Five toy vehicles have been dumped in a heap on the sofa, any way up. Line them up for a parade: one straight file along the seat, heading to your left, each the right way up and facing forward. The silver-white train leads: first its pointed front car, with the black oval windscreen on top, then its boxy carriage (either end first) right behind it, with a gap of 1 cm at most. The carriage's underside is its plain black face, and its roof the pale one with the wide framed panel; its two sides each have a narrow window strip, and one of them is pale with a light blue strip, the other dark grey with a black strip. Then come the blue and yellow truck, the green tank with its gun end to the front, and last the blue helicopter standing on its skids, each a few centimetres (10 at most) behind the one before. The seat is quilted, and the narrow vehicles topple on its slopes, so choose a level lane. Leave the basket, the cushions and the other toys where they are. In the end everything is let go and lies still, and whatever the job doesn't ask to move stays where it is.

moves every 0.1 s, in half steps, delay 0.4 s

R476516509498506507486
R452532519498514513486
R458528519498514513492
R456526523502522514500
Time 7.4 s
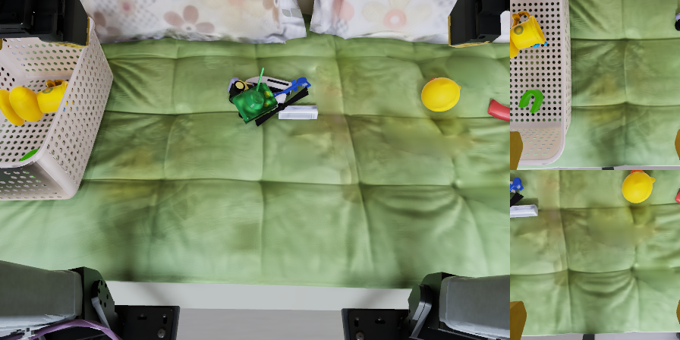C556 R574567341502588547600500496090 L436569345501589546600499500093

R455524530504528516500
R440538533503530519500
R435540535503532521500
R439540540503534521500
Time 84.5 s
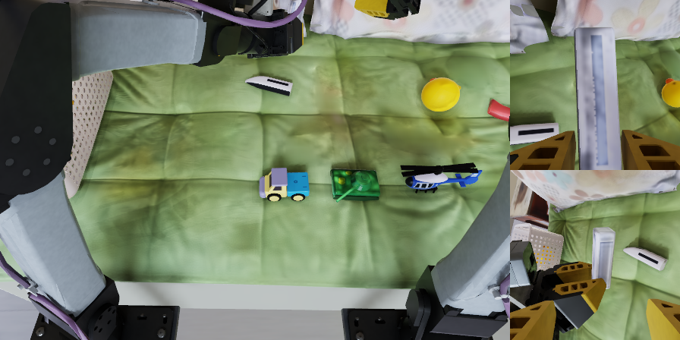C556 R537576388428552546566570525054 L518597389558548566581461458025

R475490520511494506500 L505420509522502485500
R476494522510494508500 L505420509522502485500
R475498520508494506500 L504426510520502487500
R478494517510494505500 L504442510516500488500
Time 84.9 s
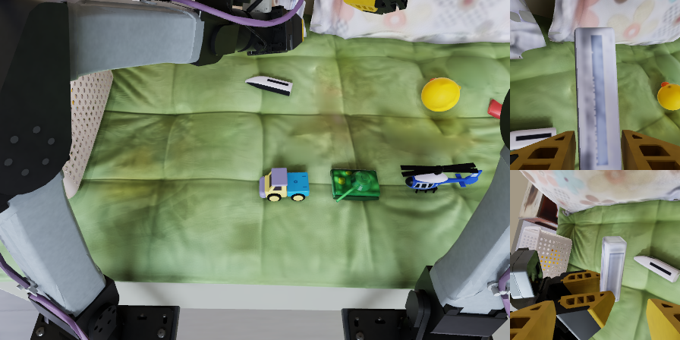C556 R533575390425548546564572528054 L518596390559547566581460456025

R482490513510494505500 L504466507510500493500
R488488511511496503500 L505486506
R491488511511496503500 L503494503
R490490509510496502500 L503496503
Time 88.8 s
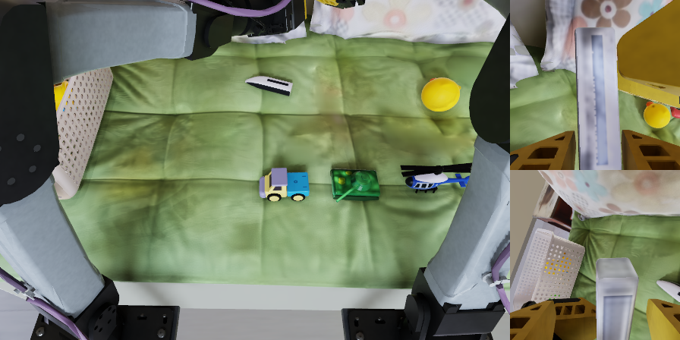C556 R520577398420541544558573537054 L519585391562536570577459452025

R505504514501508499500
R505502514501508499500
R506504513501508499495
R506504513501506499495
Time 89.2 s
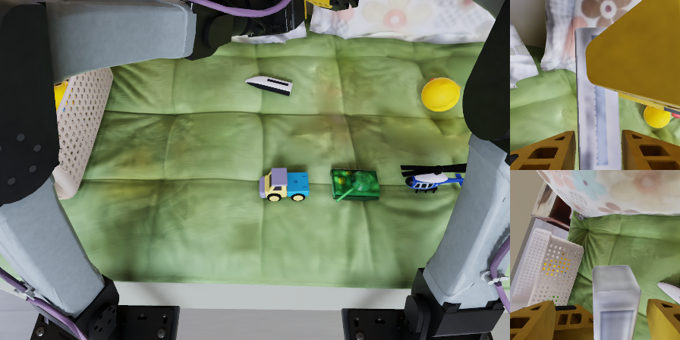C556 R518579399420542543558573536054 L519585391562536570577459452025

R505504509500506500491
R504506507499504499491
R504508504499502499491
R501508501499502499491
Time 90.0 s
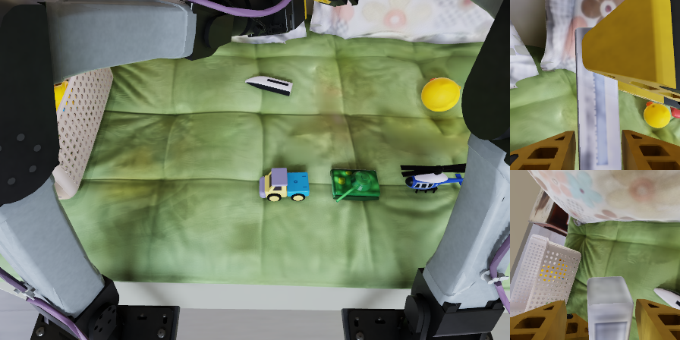C556 R519579401422542546560572536036 L519585391562536570577459452025

R499502496499498501491
R499500496499496501491
R499500496499496501495
R499500496499498501495
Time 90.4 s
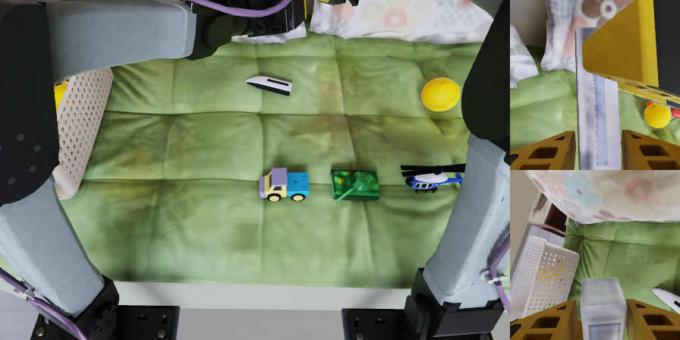C556 R519579401423543547560572534024 L519585391562536570578459452025

R496500496499498501495
R496500496499498501506
R499500496
R499500496
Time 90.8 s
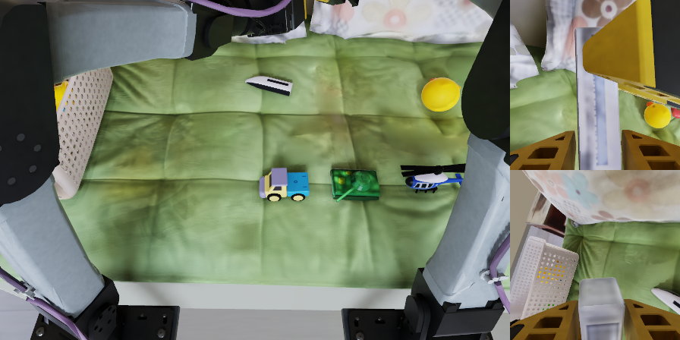C556 R519579401423543547560572534024 L519585391562536570578459452025

R499500496
R499500496
R497500497
R497500497
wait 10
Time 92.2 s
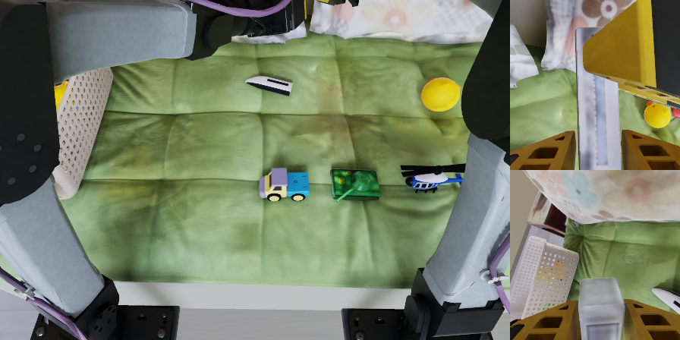C556 R519579401422542547560572534023 L519585391562536570578459452025

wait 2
L500500500500500500518
L500500500500500500518
L500500500500500500511
R507500507504504496500
R508500509504504496500
R508500509504504496500
R508500509504504496500 L480490481
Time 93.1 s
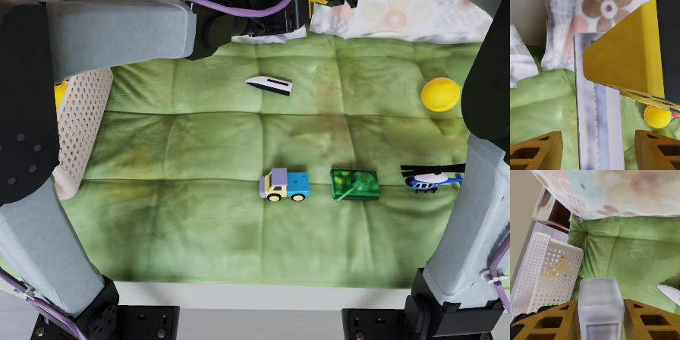C556 R518579399420542544558574535023 L519585391562536570578459452041

R508500509504504496500 L459482461499500501500
R507500507504504496500 L458480457
R505500509504504496500 L443460452497498503500
R505498506 L431452452497496506500
R503498506 L418466445491496511500
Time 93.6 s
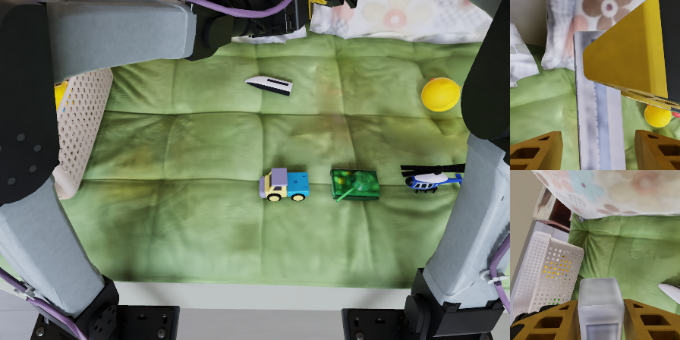C556 R518580399421542544558574534023 L517588389561539569578459454041

R501496504 L438482453491500511500
R493502493504494496500 L438494453485500513500
R488510484505490493500 L434506452481498518500
R483518475503486489500 L419506447476496519500
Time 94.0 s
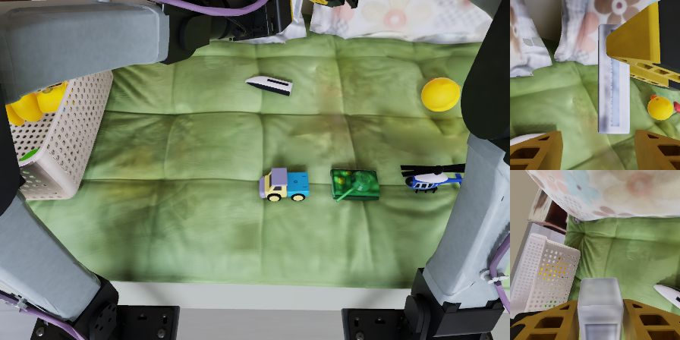C556 R519580400422543545560573534023 L507582385558540572581459458041

R483518475502488490500 L437494455484498515500
R475528463498484486500 L437488452484500515500
R472536455497480481500 L434484452485500516500
R470542446497476479500 L420476448484498518500
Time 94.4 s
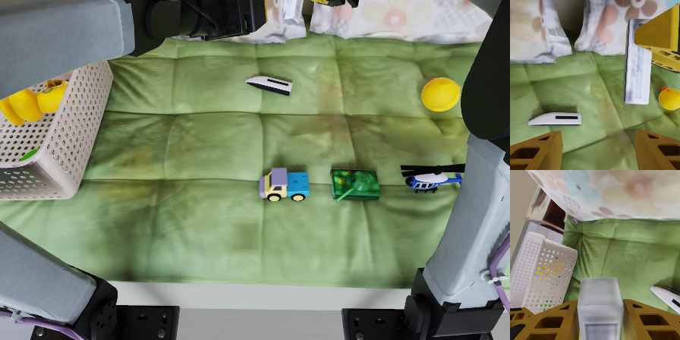C556 R518580400422544545561569539023 L495583380550550570586462466041

R477534454495482483500 L438468456490498512500
R478536452497480481500 L441468453490500512500
R478538449495480480500 L437476449485500513500
R474542442495476477500 L423478446482498516500
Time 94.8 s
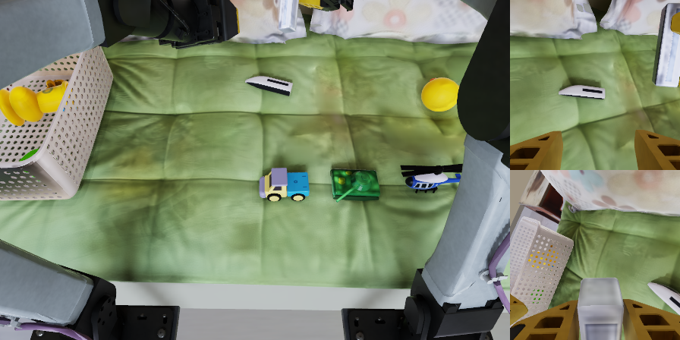C556 R514583396422548540562563546023 L485585377544560567590465473041

R478534449495482483500 L440476452488500514500
R480536448495480480500 L443476446488500514500
R481538447495480480500 L437478443484500515500
R477540442497478476500 L423478443482498516500
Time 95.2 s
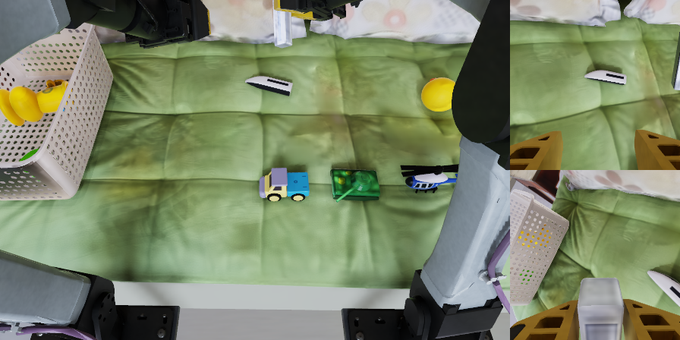C556 R511588392423555534563556553023 L474584373536568564593469480042

R481532450495482483500 L439476450488498514500
R481534447494480481500 L443484446484500515500
R483536445495480480500 L439486442482500516500
R479540438495478477500 L422480441481496518500
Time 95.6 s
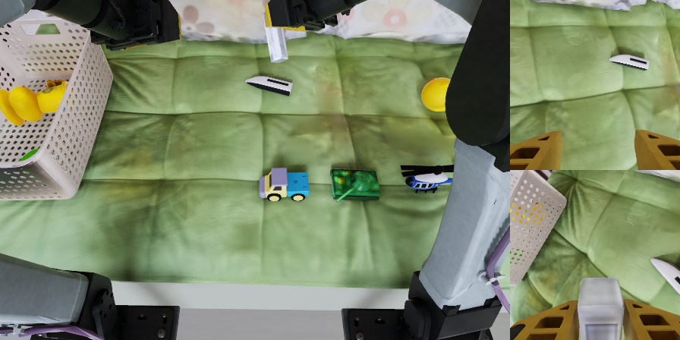C556 R507592387426561528563549560023 L463582369529574560596474486042

R483534445494482481500 L436486450484496515500
R484532444492482480500 L440494446479498516500
R485532446495482477500 L437500446476498519500
R483536440496478474500 L423498443474496519500
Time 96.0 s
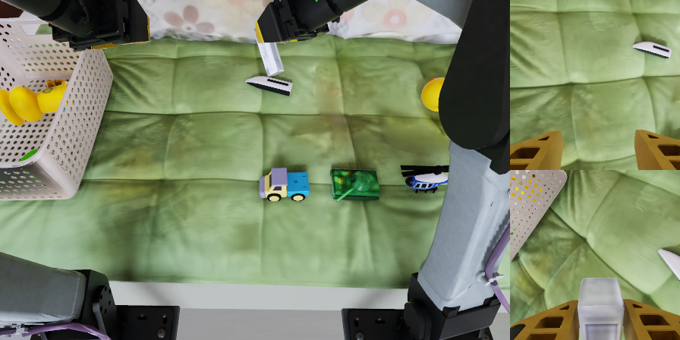C556 R504596382429567522561542568023 L452581364522580556597479491042

R485530446494482481500 L438500453478496515500
R483540437494478476500 L441504451475498514500
R481550428494474470500 L442504448474498516500
R473558417496468463500 L455500454480500513500
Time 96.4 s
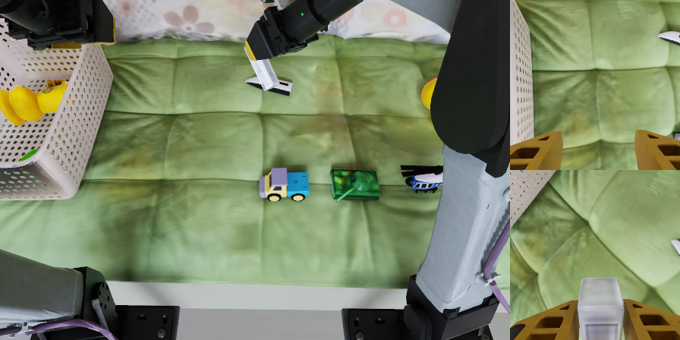C556 R499601376435574517557533575023 L439579359512585551599487499042

R467562411496464460500 L473502462484502509500
R473566411498464459500 L496502469487504504500
R480570416498466456500 L503498476490504501500
R484576417496466455500 L504498478493504501500
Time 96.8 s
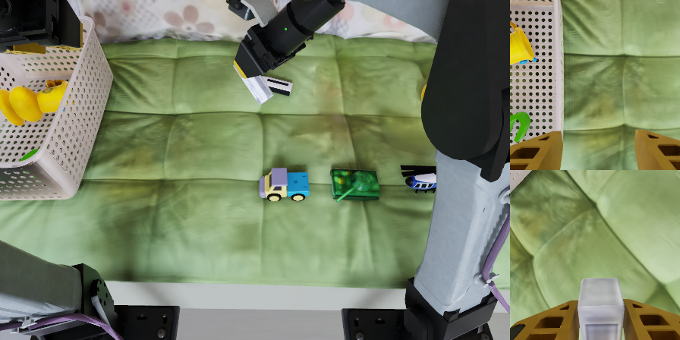C556 R495605370441580512551525582023 L431579356505589546600493503042

R485576419497466452500 L504498480493504501500
R487576417497468452500 L504498483494502500500
R490574417497468452500 L503496489
R489568420499468452500 L502496493
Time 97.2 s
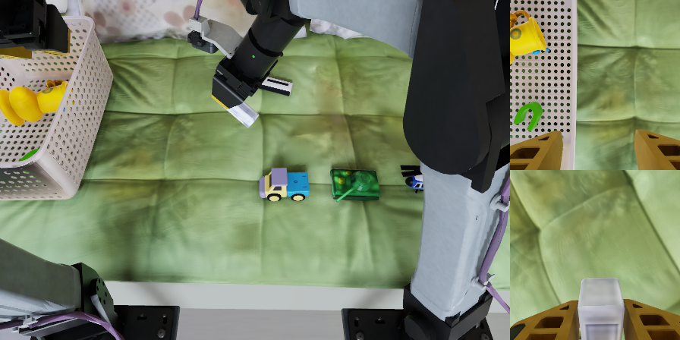C556 R486613358456590506535511593023 L430579354504590543600494502042

R494564425499468452500
R504548445498478462500
R509540457497484467500
R511532468500488473500
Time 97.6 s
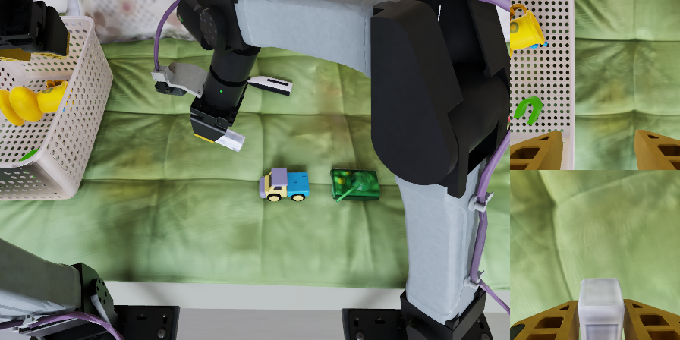C556 R479622349470595503520504598023 L430579353505591541600494501042

R510530469500488473500
R510528469498490477500
R510528472495492480500
R515524478495496483500
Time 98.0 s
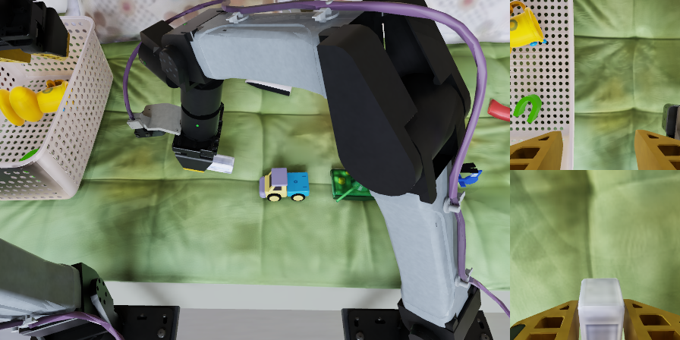C556 R476630342484599502507499600023 L430579352505591540600494501042

R518524484495498486500
R518526484496500487500
R516526482495500488500
R518532481494498487500
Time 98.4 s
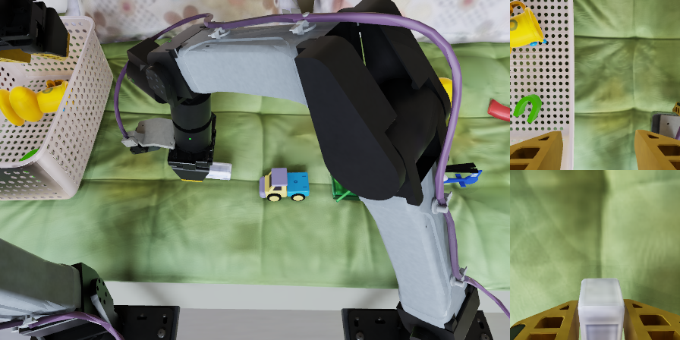C556 R475633339488599502503498600023 L430579352505591540600494501042

R519534480494498487500
R519530480494500487500
R521524478494500487500
R519518480494500487500
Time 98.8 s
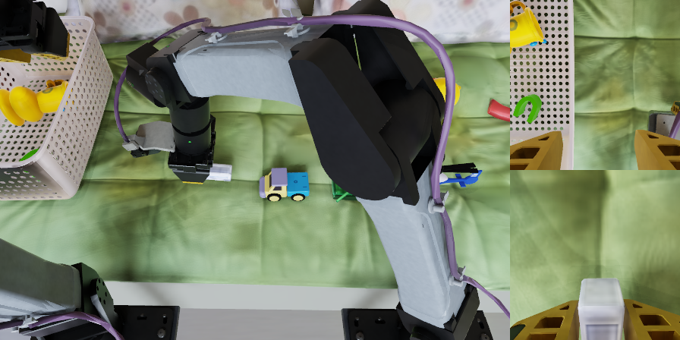C556 R475635339489599503502497600023 L430579352505591540600494501042

R521518481492500488500
R521518481492500488500
R521518481492502488500
R519516482493502490500
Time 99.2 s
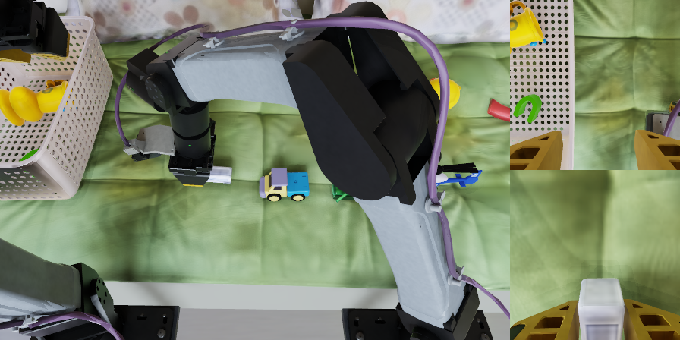C556 R475636339490599503501497600023 L430579352505591540600494501042

R518512484495502491500
R513506488496500493500
R510500493497502494500
R507498496
R504498499
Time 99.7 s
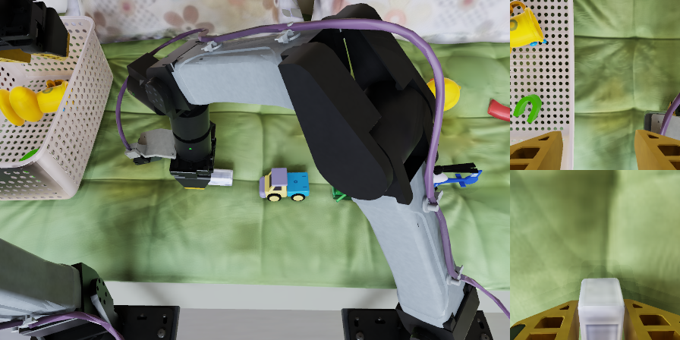C556 R476638338492600502501498600023 L430579352505591540600494501042

hold
hold
R497498503
R497498503
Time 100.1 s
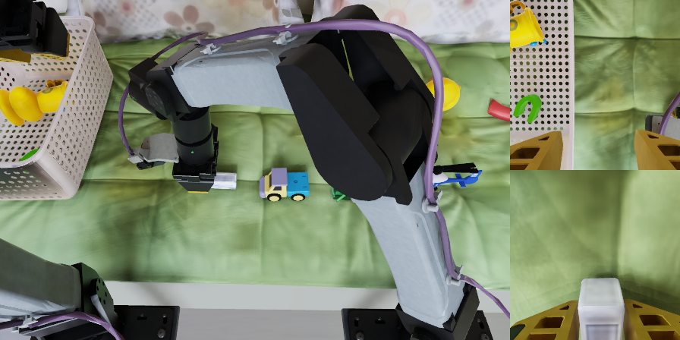C556 R477638337495600500501500600023 L430579352505591540600494501042

R496498501
R496498501
R497498503
R497498503
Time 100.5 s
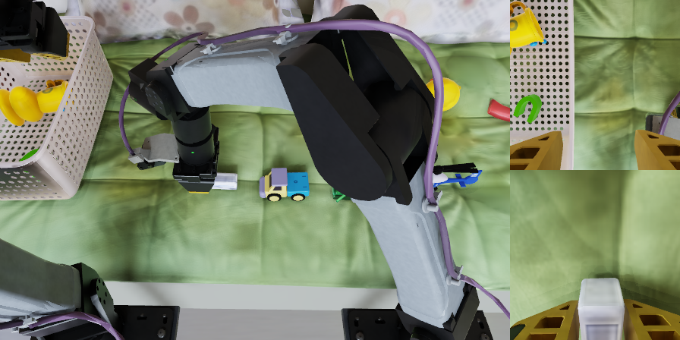C556 R477638337495600500502500600023 L430579352505591541600494501042

R497498503
R497498503
R497496503
R497496503
R497496503
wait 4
R500504500
R499508499
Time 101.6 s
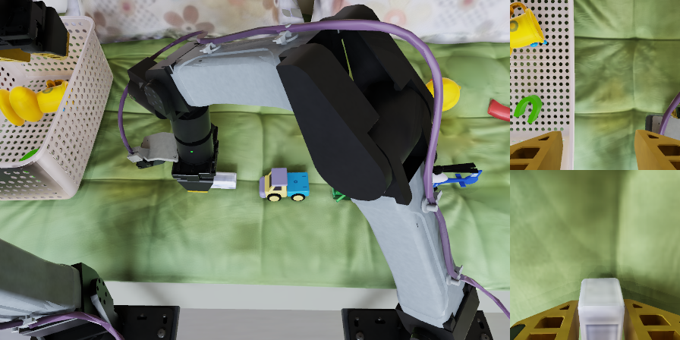C556 R477638337495600500502500600023 L430579352505591541600494501042

R499512499
R499516499499498501500
R499514499
R499510499
R499510501500498503533
R500510500501498501533
R499510501501498501518
R499510501
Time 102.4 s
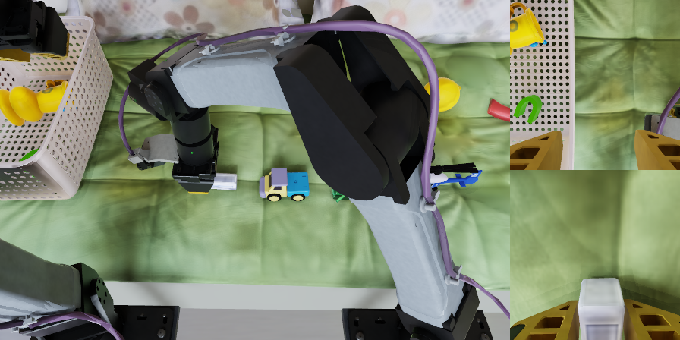C556 R477639337495600500502500600030 L430579352505591541600494501042

R500508500
R501508499
R503484497
R503458500
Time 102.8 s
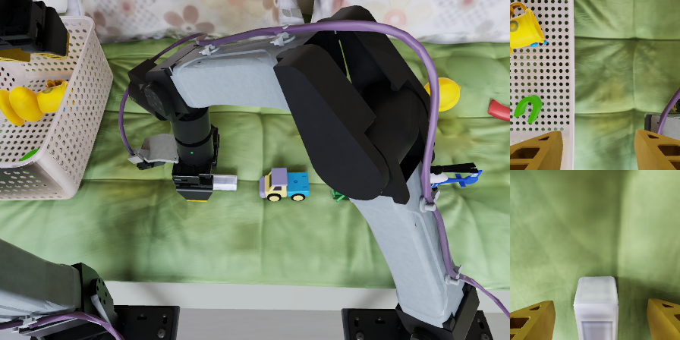C556 R477639337495600500502500600055 L430579352505591541600494501042

R514424512501502504500
R523392522503504506500
R539396543506504513500
R555406561512508519500
